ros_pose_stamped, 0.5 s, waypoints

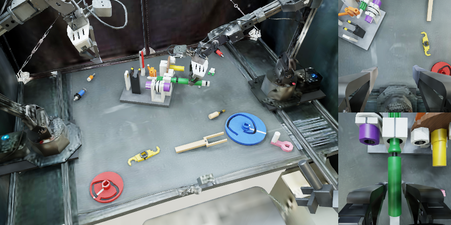R 95 -104 94, 14 31 -94, 91 -42 0, 23. L 18 239 352, -1 -38 -92, -100 0 1, 50. Camera -712 228 864, 64 -19 -74, -29 -96 0
right_pose: {position: {x: 0.0947, y: -0.1043, z: 0.0937}, orientation: {x: -0.831, y: -0.528, z: -0.147, w: 0.096}}
right_gripper: {position: 0.0234}
left_pose: {position: {x: 0.0183, y: 0.2386, z: 0.3525}, orientation: {x: 0.696, y: -0.692, z: 0.135, w: 0.140}}
left_gripper: {position: 0.0502}

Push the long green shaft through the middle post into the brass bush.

right_pose: {position: {x: 0.1001, y: -0.0935, z: 0.0938}, orientation: {x: -0.830, y: -0.529, z: -0.146, w: 0.097}}
right_gripper: {position: 0.0000}
left_pose: {position: {x: 0.0185, y: 0.2386, z: 0.3522}, orientation: {x: 0.696, y: -0.692, z: 0.134, w: 0.140}}
left_gripper: {position: 0.0496}
